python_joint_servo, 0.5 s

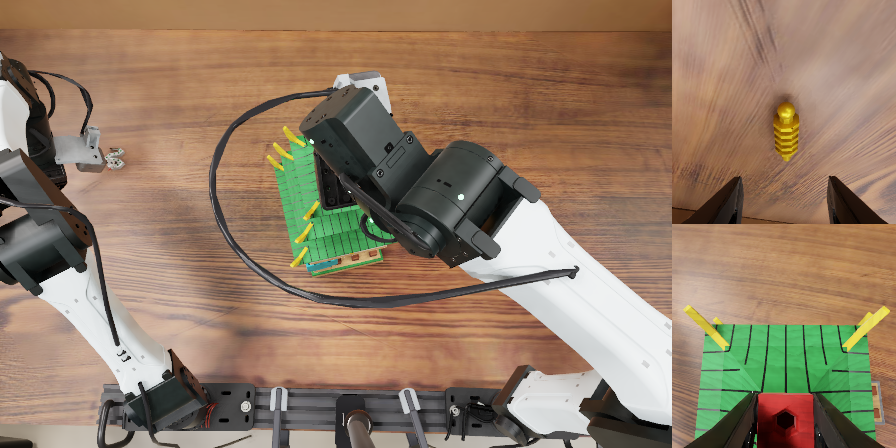R joints 53 87 98 -62 21 32, 281 13 321, 64 25 -73, 26 -96 -10, 24. L joints 30 132 112 -70 -22 93, 351 531 74, -18 32 -93, -88 -47 1, 40. Camera -7 14 837, 36 2 -93, 2 -100 -1
right.servo_j([0.920, 1.514, 1.712, -1.087, 0.359, 0.553])
right.gripper.move(0.024)
left.servo_j([0.520, 2.298, 1.952, -1.224, -0.386, 1.622])
left.gripper.move(0.040)

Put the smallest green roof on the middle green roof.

right.servo_j([0.904, 1.503, 1.701, -1.063, 0.343, 0.539])
right.gripper.move(0.000)
